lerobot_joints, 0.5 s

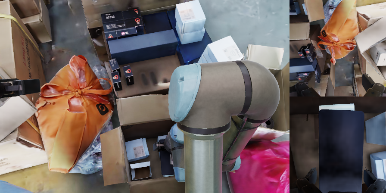R joints 91 -40 144 -196 -87 3, 331 -95 106, 2 7 -100, 3 100 7, 88. L joints 71 -127 112 -104 -82 -15, 376 300 729, 49 -1 -87, 1 100 -1, 88. Camera 119 32 1200, 41 -3 -91, -8 -100 0
{"right_j1.pos": 91.0, "right_j2.pos": -40.2, "right_j3.pos": 144.3, "right_j4.pos": -195.9, "right_j5.pos": -86.9, "right_j6.pos": 3.0, "right_grip.pos": 100, "left_j1.pos": 71.5, "left_j2.pos": -126.8, "left_j3.pos": 112.0, "left_j4.pos": -104.2, "left_j5.pos": -82.5, "left_j6.pos": -15.4, "left_grip.pos": 100}

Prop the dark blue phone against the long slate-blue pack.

{"right_j1.pos": 91.2, "right_j2.pos": -38.7, "right_j3.pos": 143.8, "right_j4.pos": -196.9, "right_j5.pos": -86.9, "right_j6.pos": 3.2, "right_grip.pos": 100, "left_j1.pos": 71.5, "left_j2.pos": -126.8, "left_j3.pos": 112.0, "left_j4.pos": -104.2, "left_j5.pos": -82.5, "left_j6.pos": -15.4, "left_grip.pos": 100}
